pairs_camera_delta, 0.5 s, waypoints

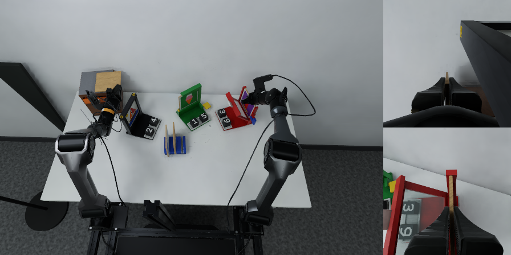R 279 -145 1038, -21 -15 97, 95 -27 16, 5. L -343 -186 1013, 15 -87 48, -2 48 88, 5. Camera 1001, 1 -47 -88

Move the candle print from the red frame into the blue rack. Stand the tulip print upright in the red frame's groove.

R: position x=-2 y=-34 z=-72 rotation rx=+1.7 ry=-0.7 rz=+0.1 grip=-5 | L: position x=+0 y=-4 z=-8 rotation rx=+0.1 ry=+0.0 rz=+0.0 grip=-5
